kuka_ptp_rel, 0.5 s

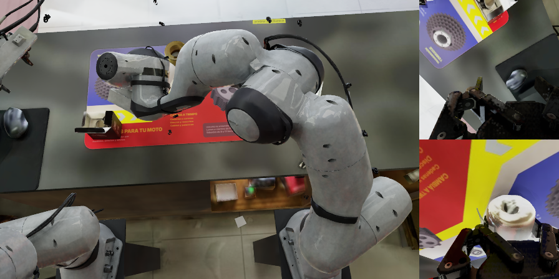R joints 30 45 20 -93 -52 129 110, 525 129 33, 35 -21 -91, 52 85 0, 69. L joints 12 -19 4 -138 1 121 -44, 427 455 283, 1 0 -100, -84 54 -1, 88. Camera -49 -32 1054, 33 -1 -94, -6 -100 -1

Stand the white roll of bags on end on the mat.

R: PTP_REL {A1 -12.30, A2 -3.58, A3 8.74, A4 -3.94, A5 15.99, A6 1.96, A7 -15.35}
R: GRIP(28.5)
